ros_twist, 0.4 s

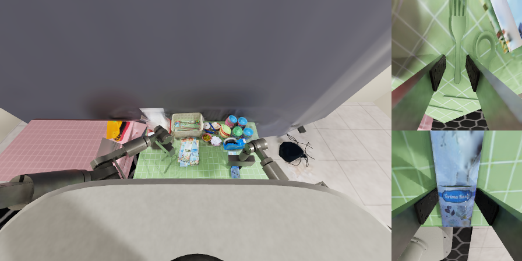R 391 -287 25, 1 0 -100, -2 -100 0, 59. L 496 214 31, 0 1 -100, -67 -74 -1, 32. Base. Camera 64 2 973, 57 0 -82, 0 -100 1

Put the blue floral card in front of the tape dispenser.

right_twist: {linear: {x: 0.000, y: 0.000, z: -0.004}, angular: {x: 0.00, y: 0.00, z: 0.00}}
right_gripper: {position: 0.055}
left_twist: {linear: {x: 0.009, y: -0.009, z: -0.005}, angular: {x: 0.00, y: 0.00, z: 0.00}}
left_gripper: {position: 0.031}
cmd_vel: {linear: {x: 0.000, y: 0.000}, angular: {z: 0.000}}
